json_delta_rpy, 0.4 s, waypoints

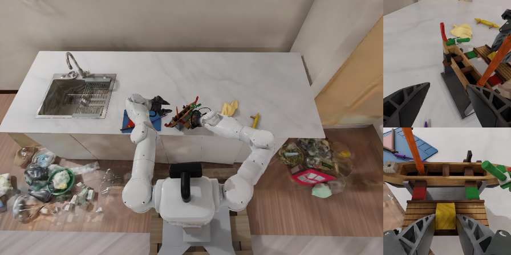R 551 -24 118, 47 47 -75, 71 -70 1, 24. L 630 126 161, 27 -75 -60, -94 -33 0, 49. Camera -182 -29 1351, 48 1 -88, -2 -100 -2

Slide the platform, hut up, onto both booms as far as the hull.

{"right": {"position": {"x": 6.2, "y": 7.9, "z": 0.0}, "rotation": {"roll": 0.2, "pitch": 0.1, "yaw": 0.0}, "grip": 0.00}, "left": {"position": {"x": -0.2, "y": 0.4, "z": 0.5}, "rotation": {"roll": 0.0, "pitch": -0.1, "yaw": -0.1}, "grip": 0.66}}
